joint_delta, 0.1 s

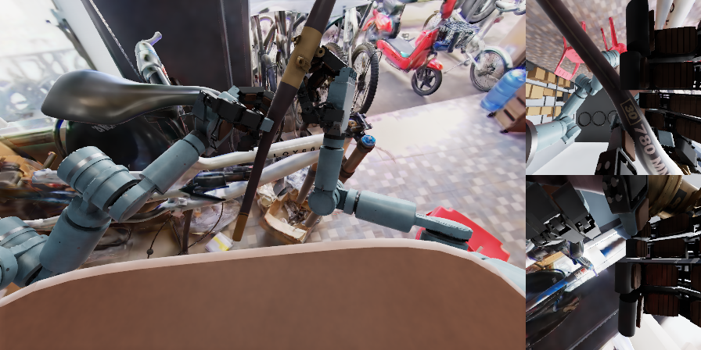R joints 133 -95 16 53 -105 -90 2, 454 -98 1420, 45 89 -6, -78 36 -52, 0, tips -67 -89 87, -67 -94 99, -41 -93 88, -14 -81 61, 5 -92 53. L joints -125 -87 -45 113 0 -49 79, 381 -59 1367, -54 -83 -15, 81 -45 -38, 28, tips -73 80 103, -76 124 112, -47 120 105, -12 82 60, 8 92 53. Torso joints 371. Base. Head -5 55. Camera 58 -7 1669, 56 -5 -83, -9 -100 0

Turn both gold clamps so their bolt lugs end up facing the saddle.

R506506499508495504487500i500500500m500500500r500500499l500500500 L504501500493506520494472t500500500i500500500m500501500r500500500l500500500 B500500500 E500500
